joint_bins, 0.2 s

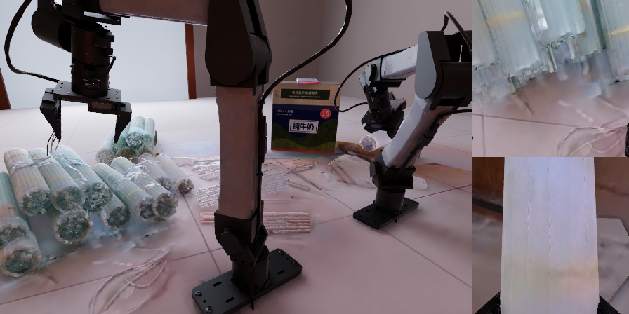R joints -37 58 46 -52 26 40, 140 -417 143, 4 -58 -81, -99 -11 3, 44. L joints 35 90 98 -80 2 46, 271 408 241, 27 15 -95, -17 -96 -20, 93. Camera -311 456 383, 78 -52 -34, -55 -83 0

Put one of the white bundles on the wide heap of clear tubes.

110 123 118 138 122 117 0 128 128 128 128 128 128 255
